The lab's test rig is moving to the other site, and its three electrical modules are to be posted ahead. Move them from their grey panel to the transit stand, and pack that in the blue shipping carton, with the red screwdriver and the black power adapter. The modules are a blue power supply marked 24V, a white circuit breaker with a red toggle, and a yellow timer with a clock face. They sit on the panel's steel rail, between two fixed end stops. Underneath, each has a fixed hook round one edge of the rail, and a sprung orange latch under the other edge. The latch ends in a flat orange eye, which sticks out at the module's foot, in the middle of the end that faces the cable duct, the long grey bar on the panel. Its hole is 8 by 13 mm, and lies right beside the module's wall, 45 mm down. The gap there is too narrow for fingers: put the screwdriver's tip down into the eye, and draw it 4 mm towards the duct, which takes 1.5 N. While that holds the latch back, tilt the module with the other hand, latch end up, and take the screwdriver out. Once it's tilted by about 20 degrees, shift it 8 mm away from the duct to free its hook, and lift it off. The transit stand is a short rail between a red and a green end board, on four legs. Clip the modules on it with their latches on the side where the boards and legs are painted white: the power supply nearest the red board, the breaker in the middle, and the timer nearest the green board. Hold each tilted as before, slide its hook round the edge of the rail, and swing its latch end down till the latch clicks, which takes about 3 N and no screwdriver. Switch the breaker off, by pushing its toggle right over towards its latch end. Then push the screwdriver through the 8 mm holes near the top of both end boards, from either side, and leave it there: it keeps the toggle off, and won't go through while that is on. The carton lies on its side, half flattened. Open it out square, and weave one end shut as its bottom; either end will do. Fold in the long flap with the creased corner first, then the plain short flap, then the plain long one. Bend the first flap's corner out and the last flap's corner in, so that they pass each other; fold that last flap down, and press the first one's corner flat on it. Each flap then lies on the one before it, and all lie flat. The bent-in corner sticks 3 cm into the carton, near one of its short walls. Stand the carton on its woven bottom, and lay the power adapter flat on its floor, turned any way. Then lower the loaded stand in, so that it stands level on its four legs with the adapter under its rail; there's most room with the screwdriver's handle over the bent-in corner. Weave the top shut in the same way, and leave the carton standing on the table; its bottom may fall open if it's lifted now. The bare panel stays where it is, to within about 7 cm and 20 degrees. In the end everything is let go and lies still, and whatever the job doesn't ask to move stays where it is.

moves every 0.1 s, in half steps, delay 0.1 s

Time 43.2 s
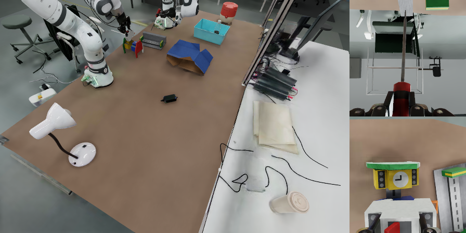C554 R418669573516594531542465584045e347553469 L474653631410529532466500406022e514552692

R496498504
R496498504
R498496504
R498496504
R496498504
R496498504
R496498504
R496514504
R497530506500502500490
R499550506
R500556504
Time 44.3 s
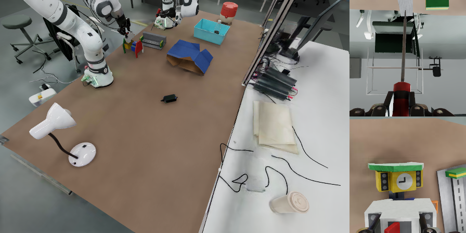C554 R417675573516594530543466584045e351552473 L474653631410529532466500406022e514552692

R502558504
R502558504
R501552506
R501544506
R503530506
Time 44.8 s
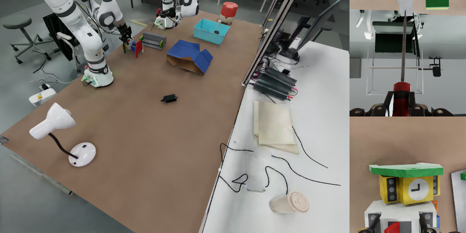C554 R417689573516594530543466583045e366548486 L474653631410529532466500406022e514552692

R500522504
R501514506
R501508506
R505502512
R506500516
